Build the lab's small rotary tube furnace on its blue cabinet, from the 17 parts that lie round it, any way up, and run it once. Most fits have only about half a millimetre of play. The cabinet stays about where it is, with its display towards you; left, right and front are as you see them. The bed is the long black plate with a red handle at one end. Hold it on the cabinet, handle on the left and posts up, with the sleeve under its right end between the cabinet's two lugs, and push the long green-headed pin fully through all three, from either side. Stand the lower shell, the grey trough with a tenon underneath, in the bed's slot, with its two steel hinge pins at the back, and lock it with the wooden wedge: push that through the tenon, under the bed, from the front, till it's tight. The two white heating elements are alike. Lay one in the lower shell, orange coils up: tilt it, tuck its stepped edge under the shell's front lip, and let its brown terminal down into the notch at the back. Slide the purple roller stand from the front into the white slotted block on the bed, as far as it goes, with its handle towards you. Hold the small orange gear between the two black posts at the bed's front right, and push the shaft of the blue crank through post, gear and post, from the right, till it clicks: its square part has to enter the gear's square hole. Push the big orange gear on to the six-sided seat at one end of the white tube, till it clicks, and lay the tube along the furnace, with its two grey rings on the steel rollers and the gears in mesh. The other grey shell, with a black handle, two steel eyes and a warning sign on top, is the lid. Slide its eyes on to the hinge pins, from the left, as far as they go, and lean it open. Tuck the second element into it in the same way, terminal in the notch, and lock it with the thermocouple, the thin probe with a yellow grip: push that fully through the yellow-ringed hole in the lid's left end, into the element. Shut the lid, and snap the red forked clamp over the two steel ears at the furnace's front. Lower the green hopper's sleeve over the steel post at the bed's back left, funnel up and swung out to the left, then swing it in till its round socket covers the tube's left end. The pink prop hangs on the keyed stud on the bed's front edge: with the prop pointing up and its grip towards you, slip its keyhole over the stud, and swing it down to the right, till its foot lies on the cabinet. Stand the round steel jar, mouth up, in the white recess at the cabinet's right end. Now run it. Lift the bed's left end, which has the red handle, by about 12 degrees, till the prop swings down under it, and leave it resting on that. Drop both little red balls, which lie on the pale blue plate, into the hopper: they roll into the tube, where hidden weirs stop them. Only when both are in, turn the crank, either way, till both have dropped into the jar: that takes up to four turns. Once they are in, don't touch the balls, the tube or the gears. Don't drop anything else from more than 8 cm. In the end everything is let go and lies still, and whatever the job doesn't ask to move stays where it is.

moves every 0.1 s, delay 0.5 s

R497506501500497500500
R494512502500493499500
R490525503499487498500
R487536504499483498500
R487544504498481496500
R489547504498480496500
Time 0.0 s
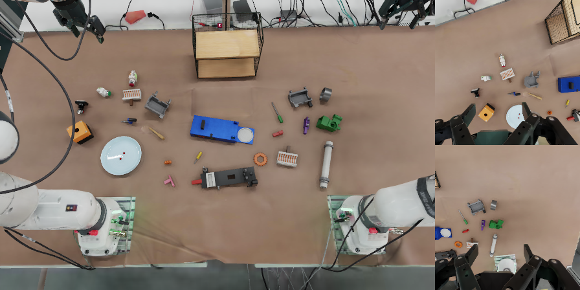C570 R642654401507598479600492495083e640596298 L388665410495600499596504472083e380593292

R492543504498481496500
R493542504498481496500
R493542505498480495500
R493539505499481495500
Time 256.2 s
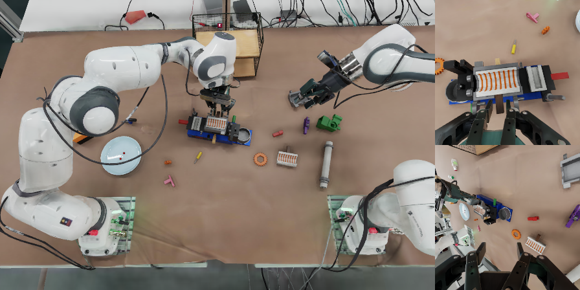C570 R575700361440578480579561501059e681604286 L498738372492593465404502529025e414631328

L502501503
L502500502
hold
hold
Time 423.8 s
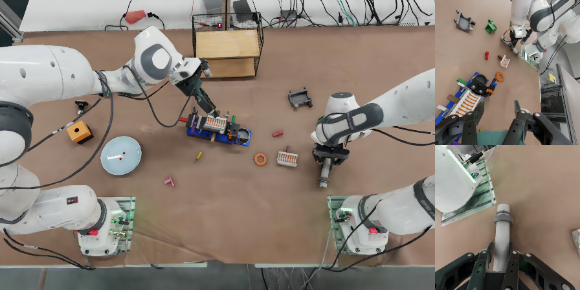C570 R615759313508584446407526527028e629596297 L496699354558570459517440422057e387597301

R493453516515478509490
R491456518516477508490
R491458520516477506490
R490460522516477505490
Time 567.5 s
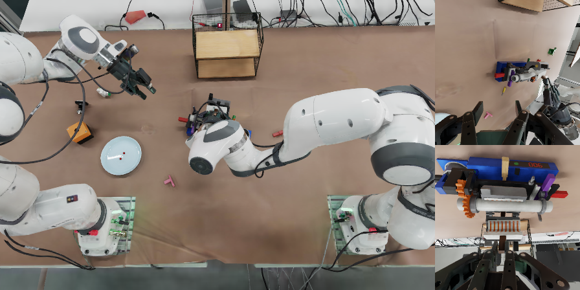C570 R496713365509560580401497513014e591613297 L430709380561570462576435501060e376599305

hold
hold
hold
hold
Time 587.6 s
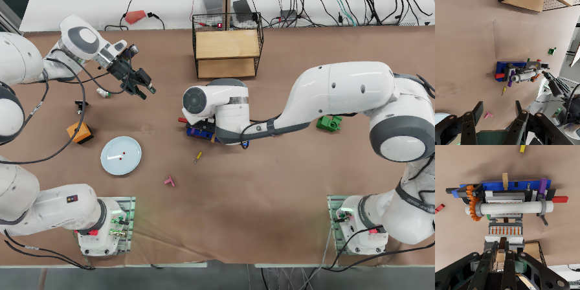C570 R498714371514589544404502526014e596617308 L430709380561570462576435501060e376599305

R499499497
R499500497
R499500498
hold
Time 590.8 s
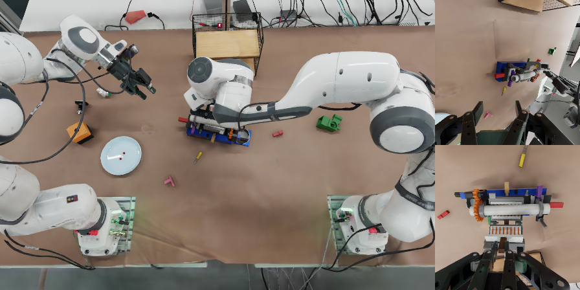C570 R498713372510596525403503526014e599618313 L430709380561570462576435501060e376599305

R501505504
R500505504
R500505503
R500505502
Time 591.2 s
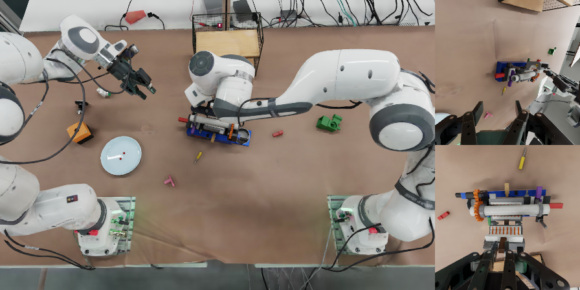C570 R498713373509597522403503526014e599619314 L430709380561570462576435501060e376599305

R500505502
R500505501
R500505501
R500505501
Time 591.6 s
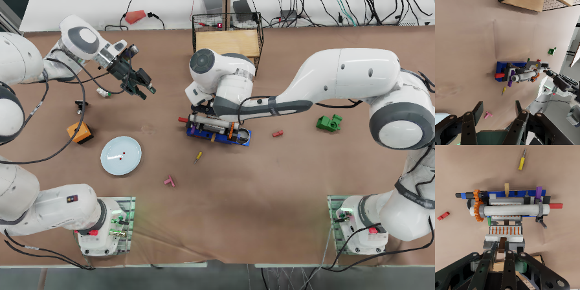C570 R499714373509598520403503526014e599620315 L430709380561570462576435501060e376599305

R500505501
R500505501
R500505501
R500505501
R500505501
R500504499503500499490
R499503498505500499490
R499502496507500498490
R499500494509500498490
R499500493511501497490
R499499493512501497490
R499500492513501498490
R499500492514501498490
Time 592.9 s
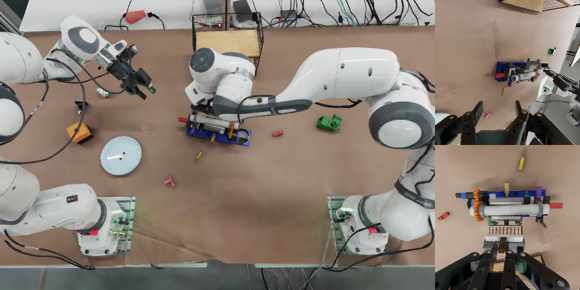C570 R499714374509598520403504526014e599620315 L430709380561570462576435501060e376599305

R500500492515501498490
R500500492515500498490
R500500493515500498490
R501500493515500498490
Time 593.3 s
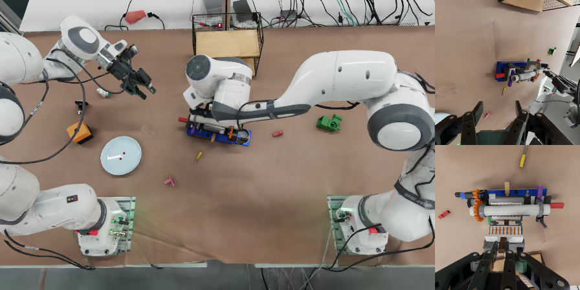C570 R498714373511596525403505526014e598620314 L430709380561570462576435501060e376599305

R501500494515500498490
R501500495515500498490
R502500496514499499490
R502501498514499499490
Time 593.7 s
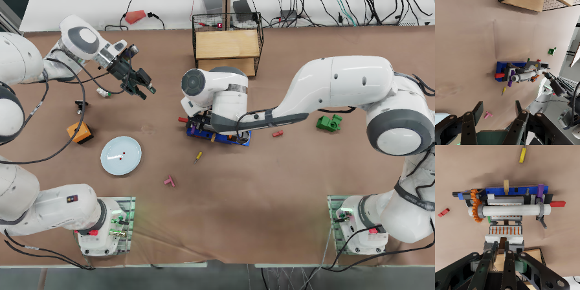C570 R497714371514593534404505527014e596619311 L430709380561570462576435501060e376599305

R503500499512499499490
R503500501511499500490
R504500502509500500490
R504500503507500501490
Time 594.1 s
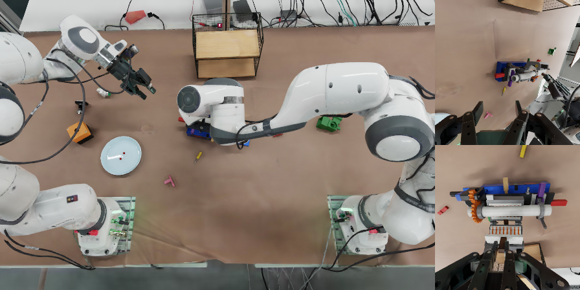C570 R497714369517589543404505527014e594619309 L430709380561570462576435501060e376599305

R504500503506500501490
R504500504506499501490
R504500503506499501490
R504500503506499501490
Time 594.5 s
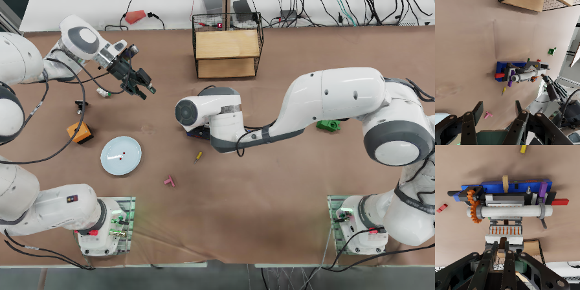C570 R496714368519585549404505527014e593618307 L430709380561570462576435501060e376599305

R504500503506500501490
R504499503505500501490
R504499503505500501490
R504500503505500501490
R504500503505500501490
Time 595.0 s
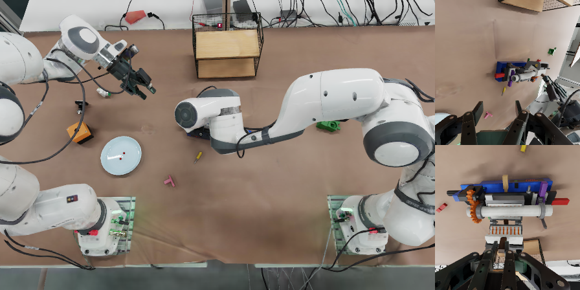C570 R496714368519585550404505527014e592618306 L430709380561570462576435501060e376599305

R504500503505500501490
R504500503505500501490
R504499503505500501490
R504499503505500501490
R504500503505500501490
R504500503505500501490
R504499503505500501490
R504500503505500501490
R503499502505500501490
R503499501505500501490
R502499500505500501490
R502499499505501500490
R501499499505501500490
R501498498505501500490
R501498498505501500490
R501498498504501500490
R501498498504501500490
R501498498504501500490
R501498498504501500490
R501498498504501500490
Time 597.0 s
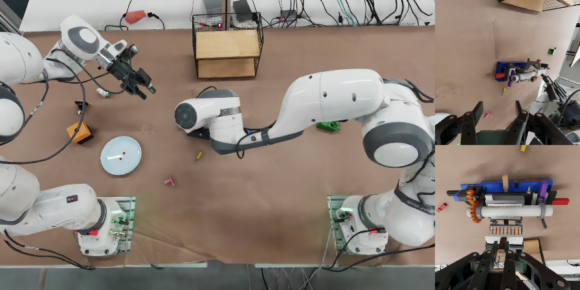C570 R496714367519584550404505528014e592618306 L430709380561570462576435501060e376599305

R501498499504500500490
R501498499503500501490
R501498500
R502498501
R502498501
R502497501
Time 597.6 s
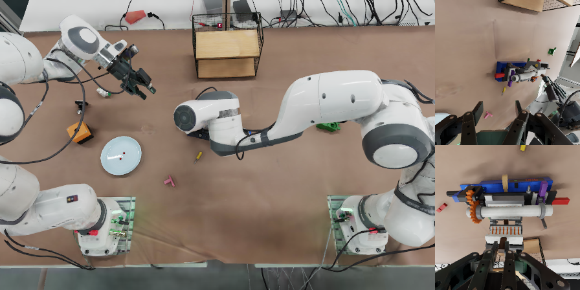C570 R496714367520583552404505528014e592618306 L430709380561570462576435501060e376599305

R501497501
R501497501
R501497501
R501497502
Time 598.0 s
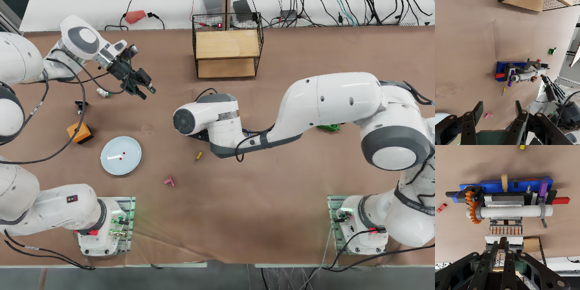C570 R496714367520582553404505529014e591618305 L430709380561570462576435501060e376599305

R501497502
R500497501
R500498501
R500498500
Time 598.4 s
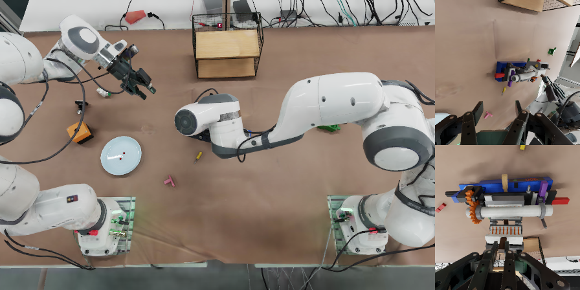C570 R496714367519582553404504528014e592618304 L430709380561570462576435501060e376599305

R499498500
R499498500
hold
hold
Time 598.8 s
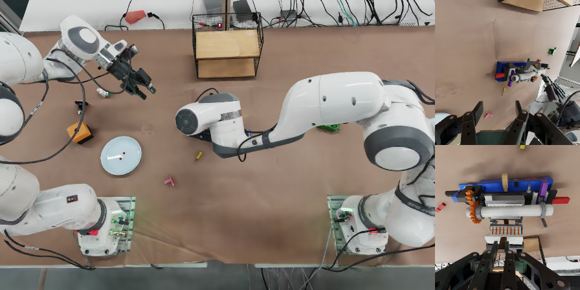C570 R497714367519582553404504528014e592617305 L430709380561570462576435501060e376599305

hold
hold
hold
R499499499
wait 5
R499500500501500500490
R500501501502500499490
R500501501503500500490
R500502500
R499503499
R500503499
R500503500502500499490
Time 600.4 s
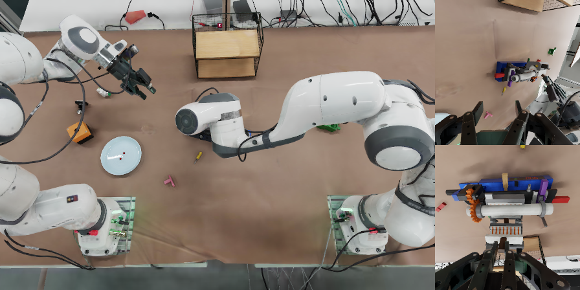C570 R497714367519582554404504528014e592617305 L430709380561570462576435501060e376599305

R500504500
R500504501
R500504501
R500503502
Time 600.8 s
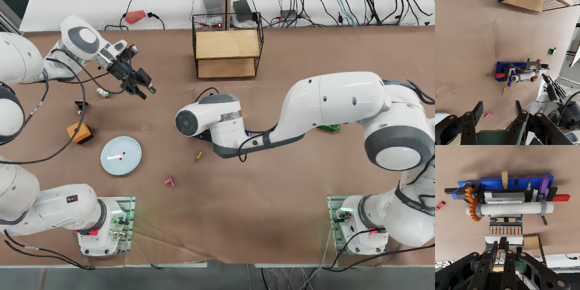C570 R497714368519581555404503528014e592617304 L430709380561570462576435501060e376599305

R500503502
R499503501
R499503501
R499503501
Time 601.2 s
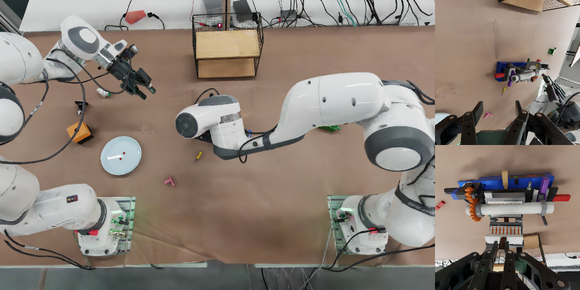C570 R497714367519580556404503528014e592617304 L430709380561570462576435501060e376599305

R499503501
R499502501
R499502501
R499502501
R499502501
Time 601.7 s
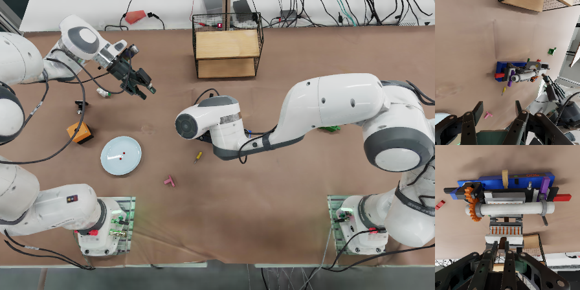C570 R497714367520580557404503528014e592617304 L430709380561570462576435501060e376599305

R499502501
hold
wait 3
R499499499
R499499499
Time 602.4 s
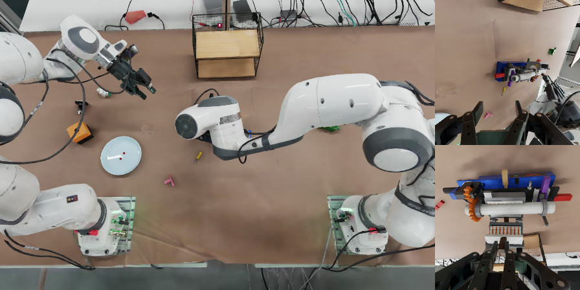C570 R497714368520580557404504529014e591618304 L430709380561570462576435501060e376599305

R499499499
R499499499
R499499499498500501490
R499498499
R500499499497500502490
R500499499495500502490
R501499499494499502490
R501499499493499502490
R501499499493499502490
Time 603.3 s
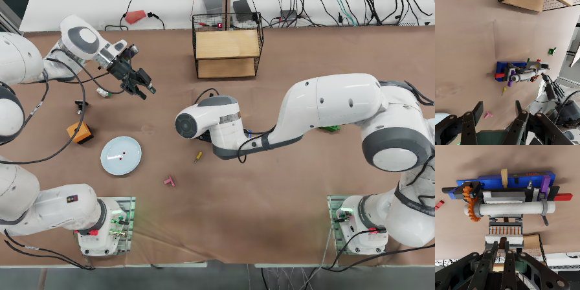C570 R497715368520580557404503529014e591618304 L430709380561570462576435501060e376599305

R502498499493499502490
R502498499494499502490
R502498499494499501490
R502498498494499501490
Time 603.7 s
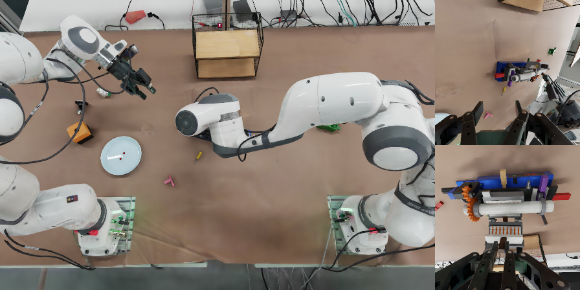C570 R497714369519581555404503529014e592618305 L430709380561570462576435501060e376599305

R502498498493499501490
R502498499493499502490
R502499499493499502490
R502499499494499502490
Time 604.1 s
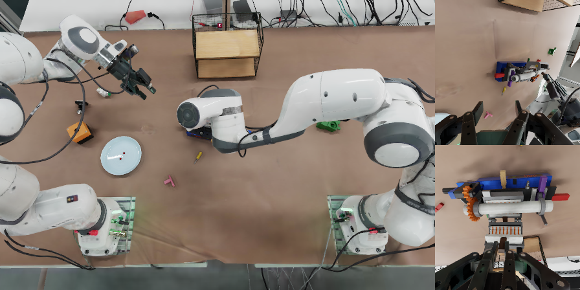C570 R497714370518584551404503529014e593618306 L430709380561570462576435501060e376599305

R502499499494499501490
R502499499494499501490
R501499498495499501490
R501499498496499501490
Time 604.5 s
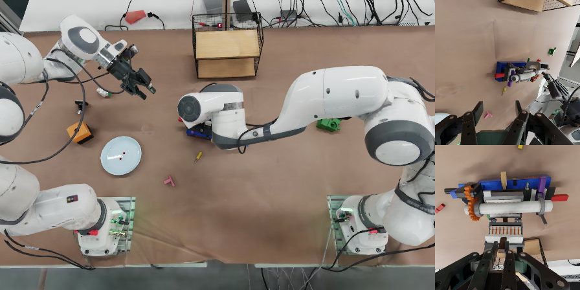C570 R497714370517586548404503529014e594618307 L430709380561570462576435501060e376599305

R501499497497499501490
R501499497497499501490
R501499498
R501499498
